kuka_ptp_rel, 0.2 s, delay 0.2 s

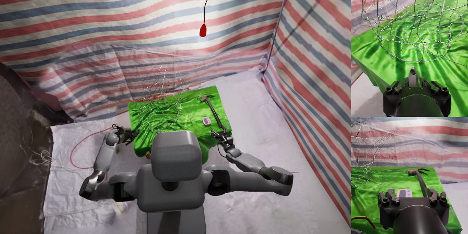R joints -78 16 -4 102 61 24 13, 466 -360 127, 91 20 -36, 22 -98 0, 77. L joints 53 -46 -9 -81 -16 24 40, 512 268 12, 47 -47 -75, -71 -70 0, 29. Camera -135 -31 1480, 46 -2 -89, -8 -100 -2

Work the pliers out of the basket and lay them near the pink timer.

R: GRIP(76.8)
L: PTP_REL {A1 2.60, A2 -0.38, A3 -0.87, A4 -2.99, A5 -0.58, A6 1.01, A7 -2.22}
L: GRIP(0.0)
